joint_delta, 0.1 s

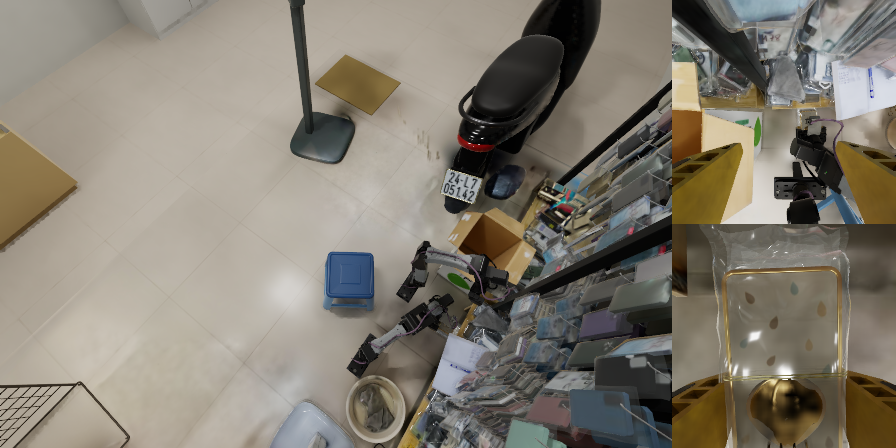R joints 68 141 87 -27 23 63, 229 169 -89, 42 0 -91, 5 -100 2, 81. L joints 13 77 97 -84 5 11, 270 278 312, 45 1 -89, 1 -100 0, 94. Camera -58 -395 1801, -25 34 -91, 80 60 0

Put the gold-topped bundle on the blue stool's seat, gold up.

R513432479449495515491
